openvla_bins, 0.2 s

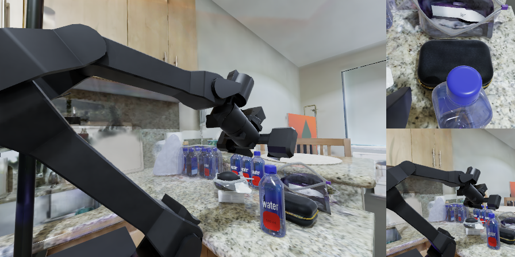R 187 73 385, 67 58 47, 60 -5 -80, 70. Camera 274, -3 -100 4

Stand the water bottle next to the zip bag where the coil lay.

129 127 127 128 128 128 209
